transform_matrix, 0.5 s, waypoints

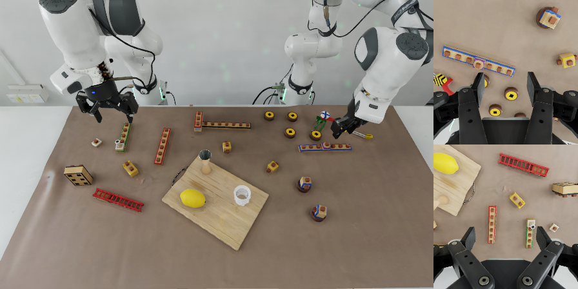R 549 -336 340, 0 -1 -100, -2 -100 1, 87. L 522 379 246, -9 -1 -100, 34 -94 -2, 53. Camera 1043 -50 897, -59 1 -81, 1 100 1
right matrix: 1.000 -0.022 -0.005 0.549 -0.022 -1.000 -0.008 -0.336 -0.004 0.008 -1.000 0.340; gripper: 0.087
left matrix: 0.936 0.341 -0.087 0.522 0.342 -0.940 -0.008 0.379 -0.084 -0.022 -0.996 0.246; gripper: 0.053

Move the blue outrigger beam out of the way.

left matrix: 0.428 0.904 -0.023 0.451 0.904 -0.428 -0.002 0.351 -0.012 -0.020 -1.000 0.134; gripper: 0.054
